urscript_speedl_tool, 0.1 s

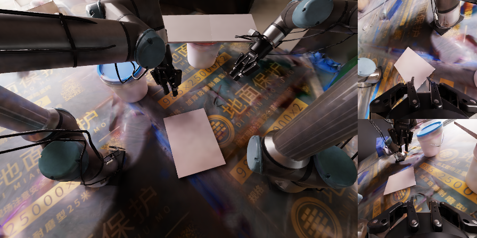R 243 510 460, -58 73 -36, -12 37 92, 41. L -42 462 338, 20 88 -44, -78 41 47, 40. Camera 651, -2 90 43, 100 2 0

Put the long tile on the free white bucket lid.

speedl(in_tool([0.019, -0.009, 0.026, 0.01, -0.14, -0.15]), a=5) # right
rq_move(137) # right
speedl(in_tool([0.029, -0.029, 0.041, -0.09, -0.04, -0.06]), a=5) # left
rq_move(137) # left
